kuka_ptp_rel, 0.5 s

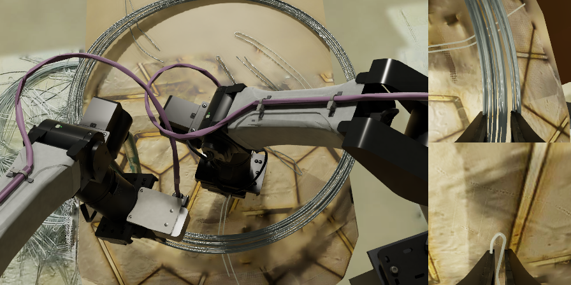R joints 49 115 72 -49 -11 81, 203 -30 20, -17 11 -98, -54 -84 0, 7. L joints -34 100 63 -64 31 92, 163 94 90, -42 -33 -84, -80 58 17, 17. Camera 1 -1 852, 33 -3 -94, -31 -95 -8

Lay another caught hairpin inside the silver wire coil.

R: PTP_REL {A1 0.04, A2 0.44, A3 1.41, A4 -0.80, A5 0.00, A6 0.05}
R: GRIP(0.0)
L: GRIP(10.7)
